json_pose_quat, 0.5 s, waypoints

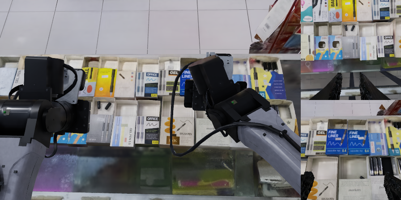R 371 -89 180, 66 -5 -75, -6 -100 2, 94. L 271 225 239, 45 -2 -89, -6 -100 -1, 26. Camera -16 19 846, 47 6 -88, 3 -100 -5
{"right": {"position": [0.371, -0.089, 0.180], "rotation": [0.018, 0.934, -0.023, 0.355], "gripper": 0.094}, "left": {"position": [0.271, 0.225, 0.239], "rotation": [0.002, 0.972, -0.029, 0.233], "gripper": 0.026}}

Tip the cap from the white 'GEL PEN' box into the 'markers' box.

{"right": {"position": [0.327, -0.201, 0.197], "rotation": [0.004, 0.965, -0.009, 0.261]}, "left": {"position": [0.292, 0.178, 0.142], "rotation": [-0.003, 0.960, -0.007, 0.280]}}
